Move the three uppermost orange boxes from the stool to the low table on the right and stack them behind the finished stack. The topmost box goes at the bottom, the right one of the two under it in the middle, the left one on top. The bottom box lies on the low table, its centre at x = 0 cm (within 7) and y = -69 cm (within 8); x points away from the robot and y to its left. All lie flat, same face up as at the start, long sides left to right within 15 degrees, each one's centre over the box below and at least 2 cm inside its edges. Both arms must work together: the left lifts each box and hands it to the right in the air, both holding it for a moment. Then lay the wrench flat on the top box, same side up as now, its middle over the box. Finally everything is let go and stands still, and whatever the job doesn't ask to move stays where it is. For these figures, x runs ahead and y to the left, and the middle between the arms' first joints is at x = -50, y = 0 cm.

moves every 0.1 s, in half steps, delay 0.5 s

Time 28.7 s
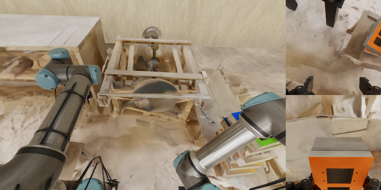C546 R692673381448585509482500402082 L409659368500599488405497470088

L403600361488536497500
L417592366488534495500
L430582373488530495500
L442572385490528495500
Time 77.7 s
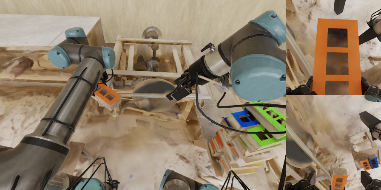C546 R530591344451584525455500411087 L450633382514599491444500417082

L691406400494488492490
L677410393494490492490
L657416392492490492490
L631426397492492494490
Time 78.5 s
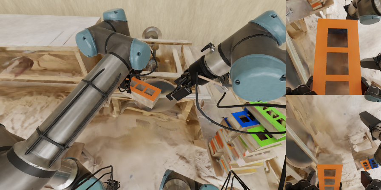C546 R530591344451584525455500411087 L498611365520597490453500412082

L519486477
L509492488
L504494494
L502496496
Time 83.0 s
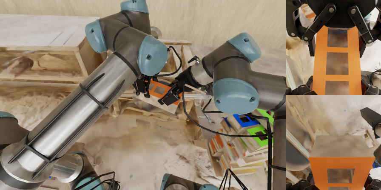C546 R523603348449582525455499411087 L513602352522597487456498410082

R500500500500500500487
hold
hold
hold
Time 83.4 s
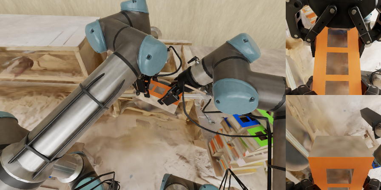C546 R523603348449582524456499410082 L513602352522597487456498410082

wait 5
L500500500500500500514
L500500500500500500506
L500500500500500500506
L500500500500500500506
hold
hold
hold
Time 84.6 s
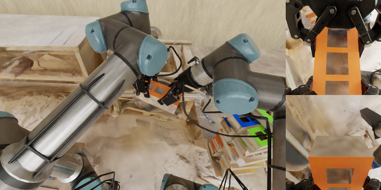C546 R523603348449582524456499410082 L513603352522597487456498410082

hold
hold
hold
hold
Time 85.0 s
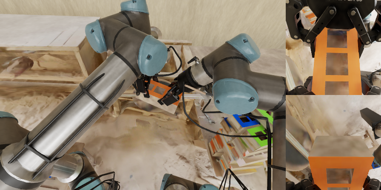C546 R523603348449582524456499410082 L513603352522597487456498410088

hold
L494494504
L486486507
L479480511
L473476513
L471474515
L469472516
L469472516
L467472516
L467472516
L467472518
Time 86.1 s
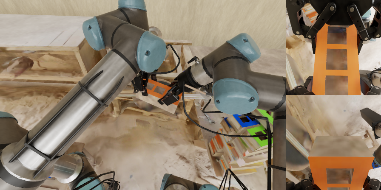C546 R523603348449582524456499410082 L510600353522597487456498410088

L467472518
L469472518
L469472516
L469472516
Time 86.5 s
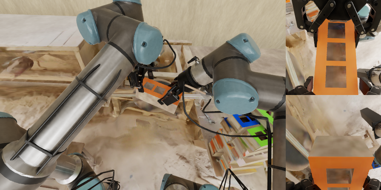C546 R523603348449582524456499410082 L507597355522597487456498410088

L477478511
L484486509
L490492504
L494496502
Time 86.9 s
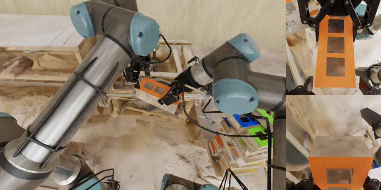C546 R523603348449582524456499410082 L503594357522597487456498410088

L498498502
hold
hold
hold
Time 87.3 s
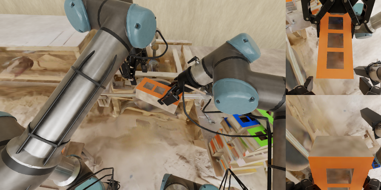C546 R523603348449582524456499410082 L500592359522597487456498410088

R506502510
R528502533500500498490
R562506571500498494490
R610510615500496490490
R662518654499494486490
R720534687497492486490
R686530651497492488490
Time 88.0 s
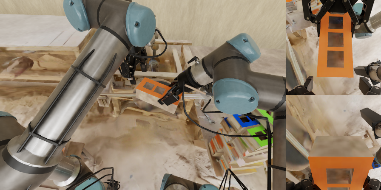C546 R524603348449583524456499410082 L500591359522597487456498410088

R730546661497490488490
R676538613498492492490
R733558627498490492490
R683546593498492494490
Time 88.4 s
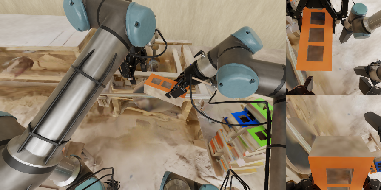C546 R538605363452585523457501410082 L500591359522597487456498410088

R751572604496488494490
R698558574498492496490
R768588579496488496490
R709572556498490498490
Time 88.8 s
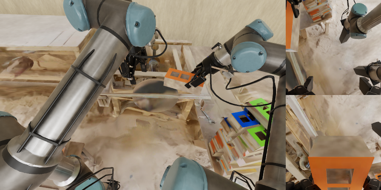C546 R562610381455587520461501408082 L500591359522597487456498410088

R777604550498488498490
R714584531498490500490
R775618518498486502490
R713592507498490502490
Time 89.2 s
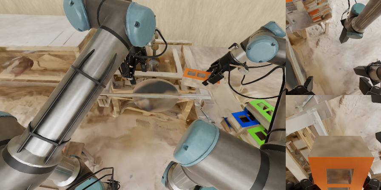C546 R588617392456588517465501406082 L500591359522597487456498410088

R766624489500486504490
R704598486500490504490
R745628464500488506490
R685600469500490504490
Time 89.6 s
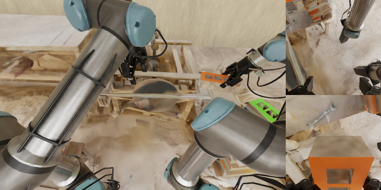C546 R618629398456589514469500405082 L500591359522597487456498410088

R716624447502488506490
R727640429502488508490
R683614437502490506490
R679618427504490508490
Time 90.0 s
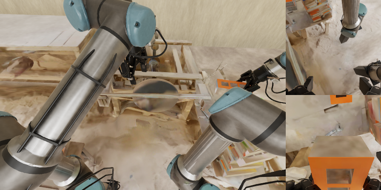C546 R646642397454588512474499403082 L500591359522597487456498410088

R653606430504492508490
R623588440504494506490
R586562456502496504490
R551538471
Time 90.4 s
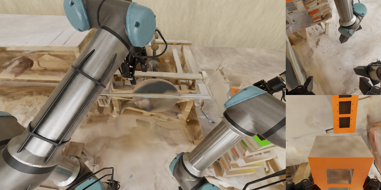C546 R672657391451587510479499402082 L500591359522597487456498410088

R527520485
R514510491
R508504496
R504502498
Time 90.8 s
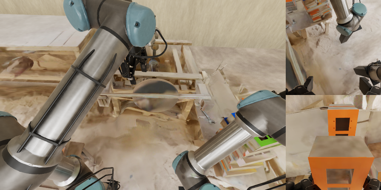C546 R689669384448585510482500402082 L500591359522597487456498410088

hold
hold
hold
hold
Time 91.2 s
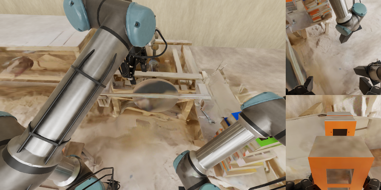C546 R692671382448585509482500402082 L500591359522597487456498410088

R500508500
R500518498
R500528496
R498536494
R498540494
R498542494
R498542494
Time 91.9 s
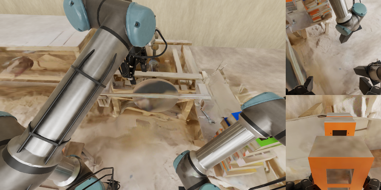C546 R692672382448585509482500402082 L500591359522597487456498410088

R500542494
R500542492
R500542492
R498540494
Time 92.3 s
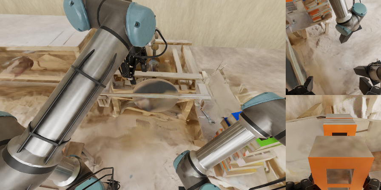C546 R692676381448585509482500402082 L500591359522597487456498410088

R498536496
R498530498
R498526498
R498522498
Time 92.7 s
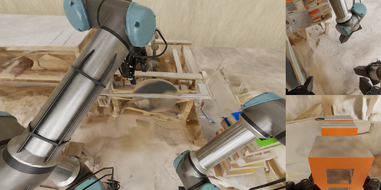C546 R692681380448585509482500402082 L500591359522597487456498410088

R498520498
R498514498500500500514
R498510500500500500505
R498506500500500500505
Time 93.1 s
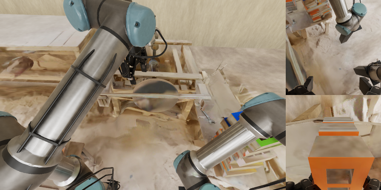C546 R692685380448585509482500402082 L500591359522597487456498410088

R500504500500500502505
R498502500500500502505
R498502500
hold
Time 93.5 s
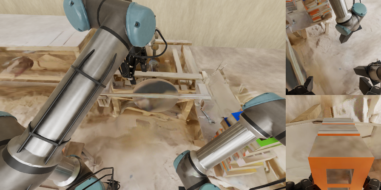C546 R692687380448585509482500402082 L500591359522597487456498410088

hold
hold
hold
hold
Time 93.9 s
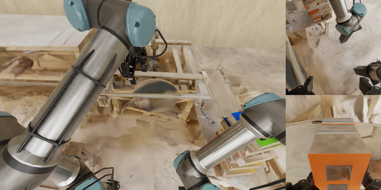C546 R692687380448585509482500402087 L500591359522597487456498410088

hold
R502490500
R502478500
R502466500
R500460500
R500454500
R500450500
R500450502
R500450504
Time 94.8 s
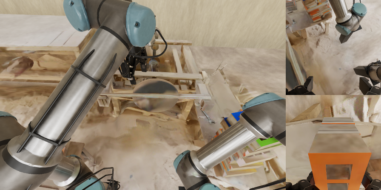C546 R692686380447584509482500402087 L500591359522597487456498410088

R500450504
R498450506
R498450508
R498448510
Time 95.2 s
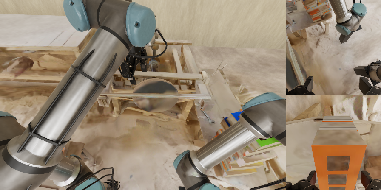C546 R692681380447584509482500402087 L500591359522597487456498410088

R498450510
R498450510
R498462508
R498474506
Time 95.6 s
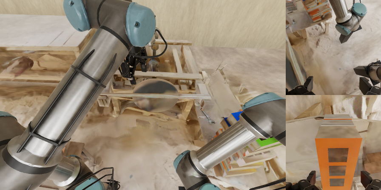C546 R692675380447584509482500402087 L500591359522597487456498410088

R498486504
R498494502
R498498502
hold
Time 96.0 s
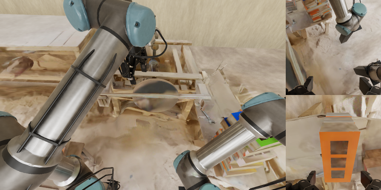C546 R692669381447584510482500402087 L500591359522597487456498410088

hold
hold
hold
hold
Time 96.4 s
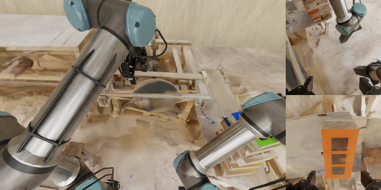C546 R692668381447584510482500402087 L500591359522597487456498410088

R504492492
R513470471504506500500
R527434439508512502500
R541386396514522503500
R551338353520530505500
R553294313528540507500
R538328344524534505500
R529302318528540503500
R515352365520530501500
R506314334526538499500
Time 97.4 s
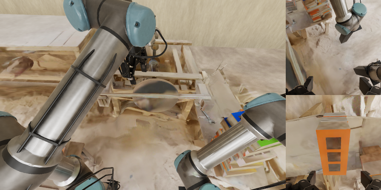C546 R695659373447583516477503403087 L500591359522597487456498410088

R486276304532548496500
R484312337528540497500
R461278314532550492500
R465336364524538495500
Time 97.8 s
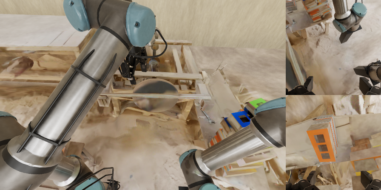C546 R700637353449579533462513409087 L500591359522597487456498410088

R440302347530548491500
R414274340533558484500
R424314372527548487500
R402292373531558480500
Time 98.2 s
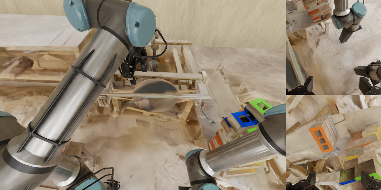C546 R700613332456575550447523419087 L500591359522597487456498410088

R382284388531564474500
R404328417525552479500
R389320433525560473500
R386322456522564469500
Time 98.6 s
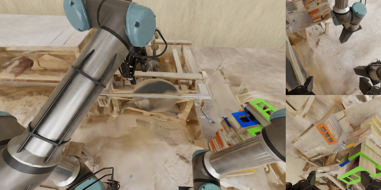C546 R693589313471569567433535435087 L500591359522597487456498410088

R381320476522572465500
R386326500518576461500
R403344523516576461500
R424368540510572461500
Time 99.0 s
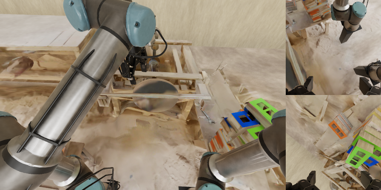C546 R681566300494562578423548457087 L500591359522597487456498410088

R446392551506566466500
R467418552505556470500
R480440547501546476500
R492460536501534482500
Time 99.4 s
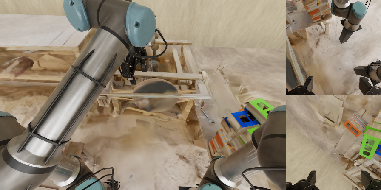C546 R666544297527553581423562485087 L500591359522597487456498410088

R497476524499522488500
R499486514500512494500
R498494508500506496500
R498496504
